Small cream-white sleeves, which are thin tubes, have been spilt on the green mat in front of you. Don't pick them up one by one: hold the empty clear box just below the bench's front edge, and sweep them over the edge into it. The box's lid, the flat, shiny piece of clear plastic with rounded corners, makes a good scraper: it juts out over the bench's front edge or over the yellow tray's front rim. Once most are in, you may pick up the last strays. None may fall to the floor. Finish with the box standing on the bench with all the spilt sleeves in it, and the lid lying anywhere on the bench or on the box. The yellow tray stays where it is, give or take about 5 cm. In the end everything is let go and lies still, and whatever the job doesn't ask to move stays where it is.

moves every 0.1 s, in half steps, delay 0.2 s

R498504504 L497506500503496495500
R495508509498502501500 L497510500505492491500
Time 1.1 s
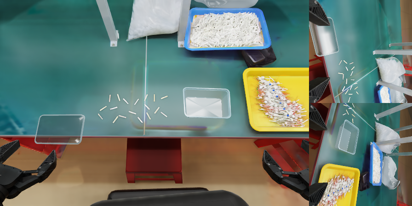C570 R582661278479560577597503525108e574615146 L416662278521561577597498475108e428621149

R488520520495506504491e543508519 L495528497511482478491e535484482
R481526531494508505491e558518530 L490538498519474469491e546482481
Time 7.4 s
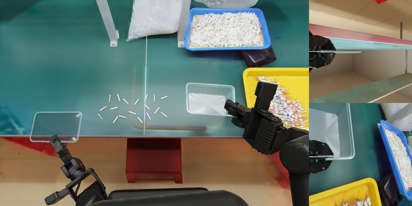C570 R564699320487577563597522493005e587648202 L402704289437500577500400500005e426649185

L500490500e484496503
L500490500e483496504
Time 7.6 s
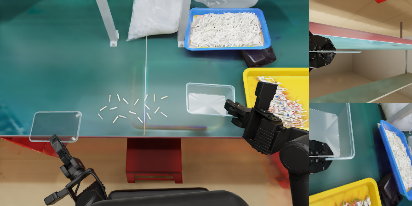C570 R564699320487577563597522493005e587648202 L402703289437500577500400500005e425649185

L500486503
L501488502
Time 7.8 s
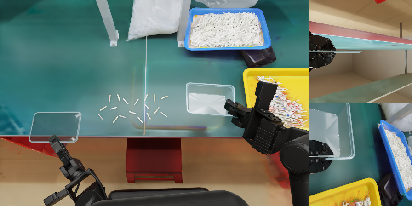C570 R564699320487577563597522493005e587648202 L401702289437500577500400500005e424648185

L500494500
hold
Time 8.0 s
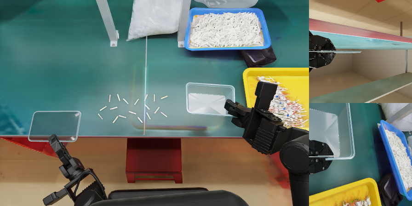C570 R564699320487577563597522493005e587648202 L401701289437500577500400500005e423648185

hold
hold
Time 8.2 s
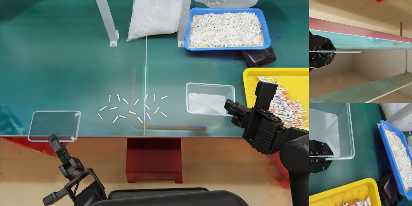C570 R564698320487577563597522493005e587648202 L402701289437500577500400500005e423648185

R494500489 L504492502495504504496
R487500477 L508488507491506508496
R471502449 L519474518482516519496
R459504427 L531462529474524526496
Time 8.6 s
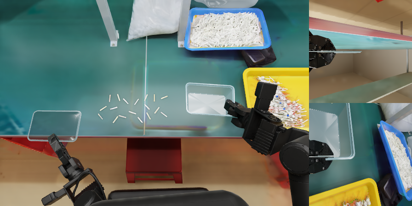C570 R563698319487577563597522493005e586648201 L402700289438501578502400503005e421647185

R446508407500498500497 L538450534470528532496
R440508397 L544448536466532535496
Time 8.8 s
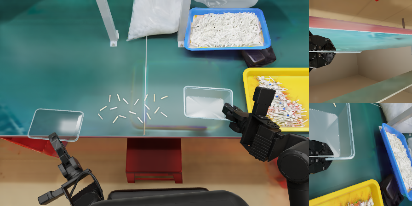C570 R560697314487576563597522493005e585647196 L404698291443503582510401511005e416646187

R435508391496496501497 L547448539466534535496e416466581
R436508392e502454411 L548448541466534535496e431460564
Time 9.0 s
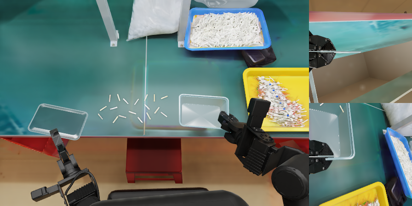C570 R555697306488576564597521493005e583646187 L407693294450508586524405522005e408644193

R437506394e508446414 L547454536460534540496
R436510389497496500497 L549448538455540549496e414428536
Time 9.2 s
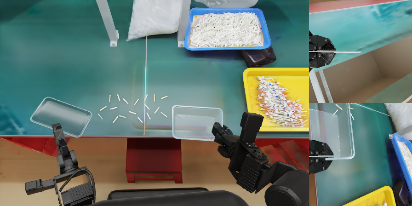C570 R549697296487576564597521494005e582642178 L411689298458512590535410528005e400641200

R433518392497494503497 L550444539450544556496e404408531
R427528394497494503497 L542444536448542560496e404394534
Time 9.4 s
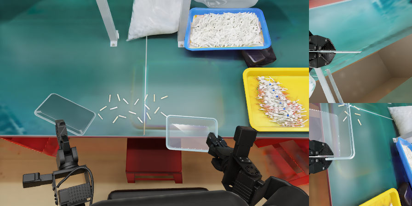C570 R544697287488576564598521494005e583637170 L415686301465518592544416533005e395637204

R435562426 L534446539456538556496e419396542
R437592453494498502497 L534452542467534542496
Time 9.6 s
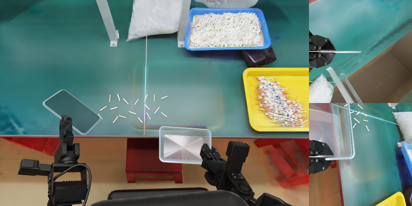C570 R538699277487575564598521495005e583632163 L420683304475530592562432539005e387629207

R448606483 L539474538466532535496
R449606497 L537478540466530535496
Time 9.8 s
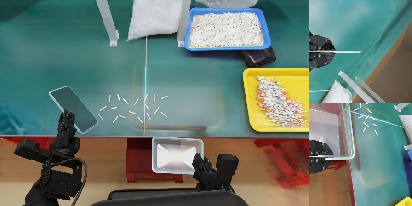C570 R532705271486576564598521496004e581630161 L423679307480540590579452539005e379619211

R455606505e475544543 L535482541469530535496
R455604508e478544549 L537486542469532535496
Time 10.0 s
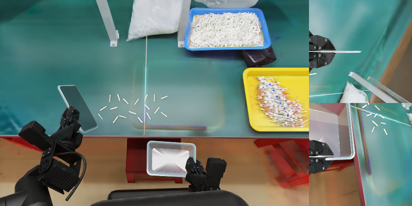C570 R528716270486577563598521495005e577634163 L427679310484550585588469535005e376613215

R470564529 L535500544468530536496
R483526549 L538504547469530535496
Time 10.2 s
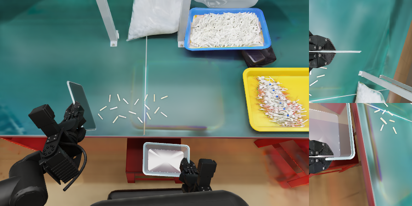C570 R524727271486577563598521495004e574638167 L431679313487560579595485528005e375609219

R496504555 L534522545474526529496
R500502548e516520546 L525534541479522525496
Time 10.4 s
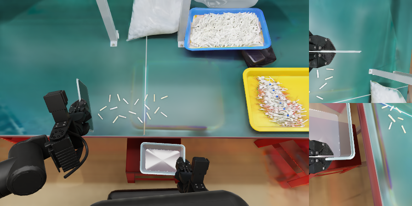C570 R521732274486577562598521495005e572642171 L435681315486568572598501517005e376610224

R499502531e524514540 L514534524487512516496
R500500523 L507524515495504507496e519526511
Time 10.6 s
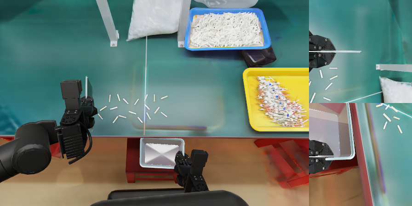C570 R521732279486577562597522495005e572644175 L438684319486573566599512508005e379613230

R498502504 L501516504e509516498
L501510502
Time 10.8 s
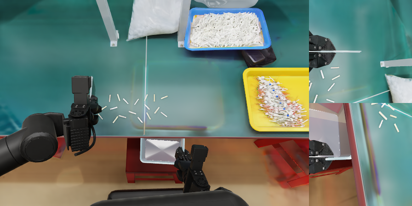C570 R521732282486577563598522495005e574646179 L439687321485575564598517503005e382616234

R499504496e516500507
R499504496e515500509
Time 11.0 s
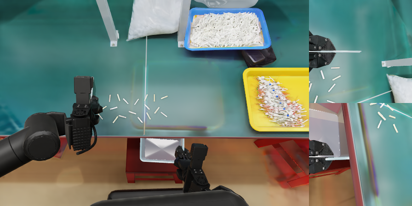C570 R521732283486577563598522495005e574646180 L439689321484576564598518503005e383618234

hold
hold
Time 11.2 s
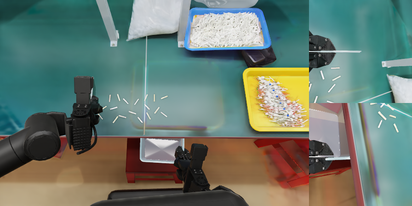C570 R521732283486577563598521495005e575646180 L439689321484576564598518503005e383618234

hold
hold
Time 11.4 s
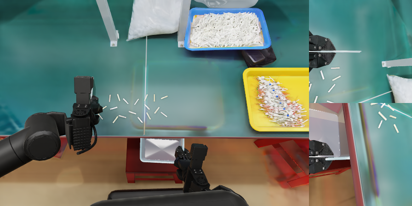C570 R521732283486577563598521496005e575646180 L439689321484575564598518503005e383618234

hold
hold
hold
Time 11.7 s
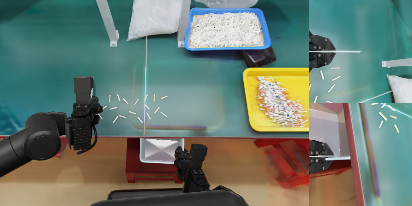C570 R521733283486577562598521496005e575646180 L439689322484575564598518503005e383618234

hold
hold
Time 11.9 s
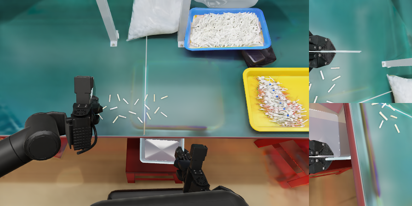C570 R521733282486577562598521496005e575646180 L439689322484575564598518503005e383618234

L507500499
L513500500500502500496
L530500499499504498496
L543500499
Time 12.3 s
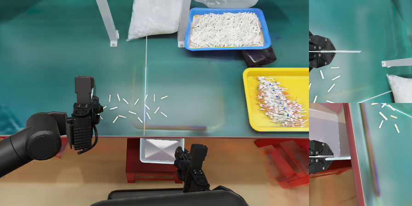C570 R521733283486577562598521496005e576646181 L440689322484575564598518503005e383618234

L552500497500504500496
L554500497500504500496
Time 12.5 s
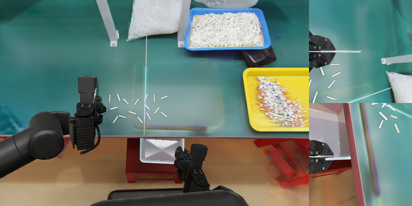C570 R521733283486577562598521496005e576646181 L444689322485576564599517502005e385620235

L553500499500504500496
L556500499500506497496
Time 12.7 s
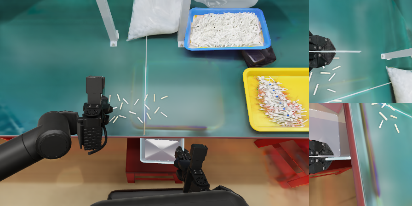C570 R521733283486577562598521496005e576646181 L449689322486576564599517501005e387623237

L554500500
L554500497500504500496e539534510
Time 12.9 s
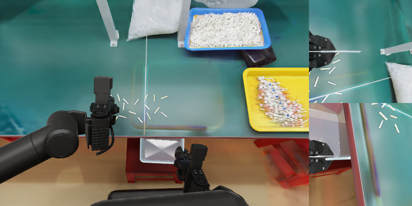C570 R521733283486577562598521496005e576646181 L455689321488576564599516499005e390625239

L557500498e542534510
L553502499499504498496
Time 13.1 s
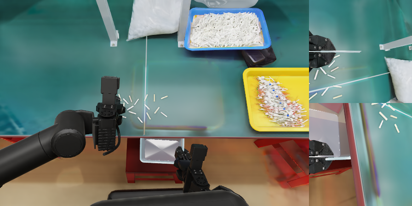C570 R521733283486577562598521496005e576646181 L461689322489576565599516498005e394628241

L553502499
L553500499500504500496
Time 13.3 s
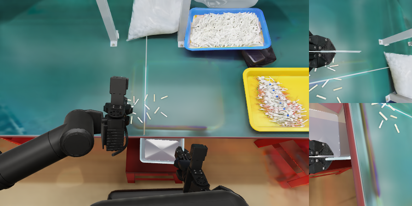C570 R521733283486577562598521496005e576646181 L466689321490576565599515497005e398631242

L557500498500506500496
L553500499
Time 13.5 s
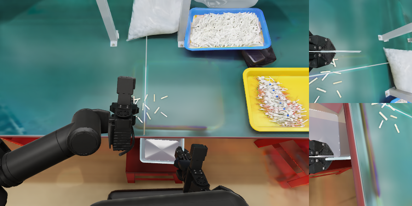C570 R521733283486577562598521496005e576646181 L472689321492576565599515496005e401633244

L554500497500504500496e545524508
L554502497500504500496e546524506
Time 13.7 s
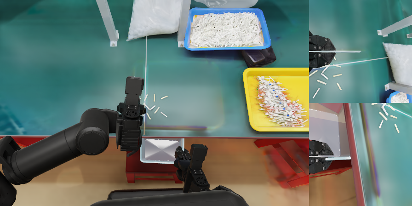C570 R521733283486577562598521496005e576646181 L478689321493576565599515494005e406635245

L553502499499504498496
L550502498
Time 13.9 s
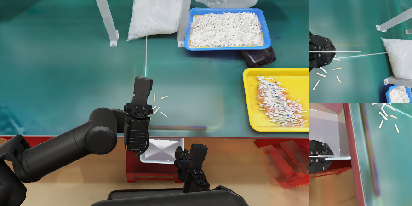C570 R521733283486577562598521496005e576646181 L485689321494576565599514492005e411638247

L546502499500504500496
L539502497
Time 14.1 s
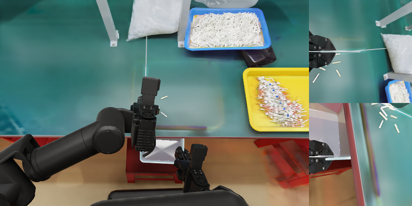C570 R521733283486577562598521496005e576646181 L490689321495576565599514491005e415639248

L524502498
L517502499498502501496
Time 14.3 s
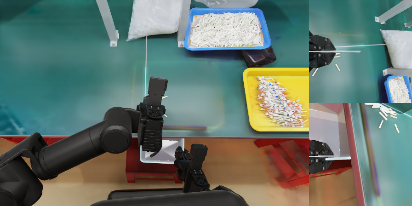C570 R521733283486577562598521496005e576646181 L493689321496576565599514490005e418640249

L504490499e508506494
L496478498e499504493
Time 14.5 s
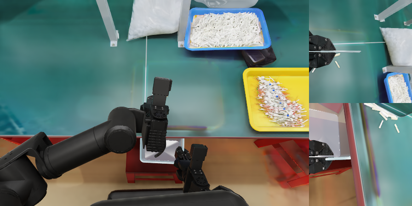C570 R521733283486577562598521496005e576646181 L496689321496576565599514490005e420640249

L503472516500524500496
L512472534501548502496
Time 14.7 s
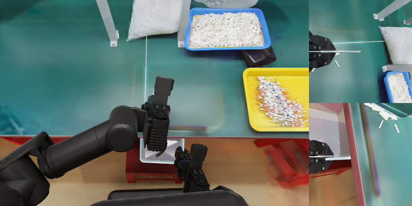C570 R521733283486577562598521496005e576646181 L496688321496576565598514489005e420640250

L503474549504554505496
L506480546504554505496
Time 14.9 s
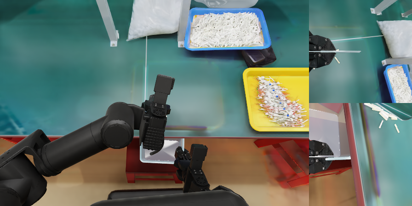C570 R521733283486577562598521496005e576646181 L498686322505577564596513476005e418638252

L498490542504554505496e464448532
L494494541503554503496e463446527
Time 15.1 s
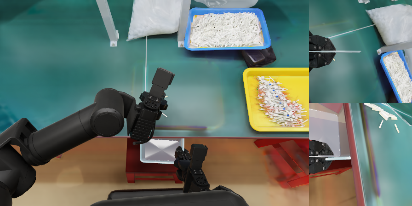C570 R521733283486577562598521496005e576646181 L500684326518576562589514457005e413632256

L490498539501554502496
L490498539503554503496
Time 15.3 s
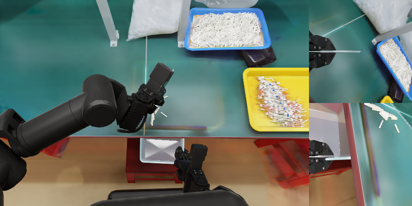C570 R521733283486577562598521496005e576646181 L502684330531576557578514439005e410627259

L490500539501554504496
L492500538500554503496
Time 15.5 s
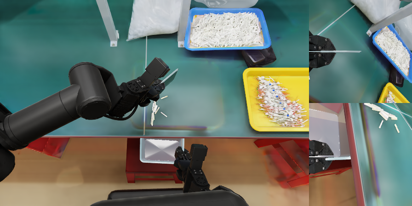C570 R521733283486577562598521496005e576646181 L502684333543576550564514424005e406621262

L489502540501554502496
L486508537501554502496e512476521
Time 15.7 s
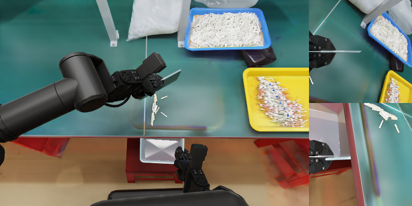C570 R521733283486577562598521496005e576646181 L503683337554576536542513410005e404613266

L486520527501552504496e524492520
L487528516500550503496
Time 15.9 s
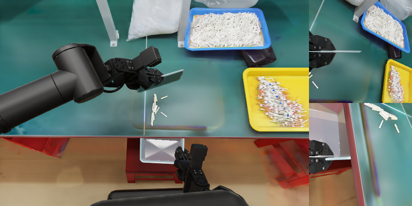C570 R521733283486577562598521496005e576646181 L502684339560575527527513405005e405611268

L489528509500528500496
L489524512
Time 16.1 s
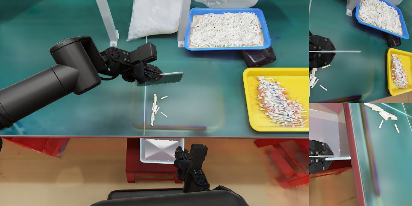C570 R521733283486577562598521496005e576646181 L502685340563576515507514401005e407610270

L498516501
L500512497
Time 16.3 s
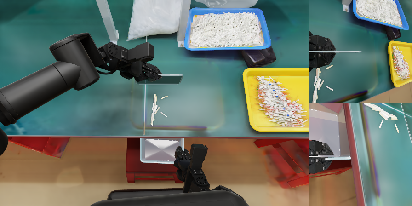C570 R521733283486577562598521496005e576646181 L501688342564576510500514401005e410610271

L499506498
hold
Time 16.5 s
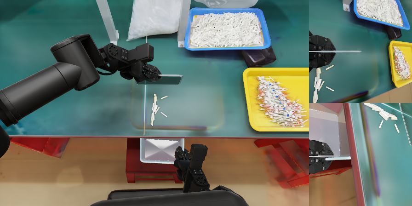C570 R521733283486577562598521496005e576646181 L501689342564576510499514401005e410611271

hold
hold
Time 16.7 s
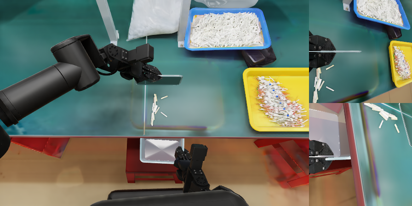C570 R521733283486577562598521496005e575646181 L501689342564576510499514401005e410611271

hold
R489500499 L496502495
R477500500 L492502491
R480498501 L488502482
R491498502e512502511 L486502476
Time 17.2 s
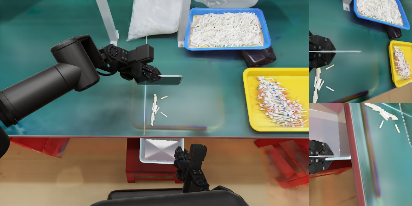C570 R520733282486577562598521496005e575646181 L501689341565576510499514401005e410611271

Re518500513 L487504477
L493504475
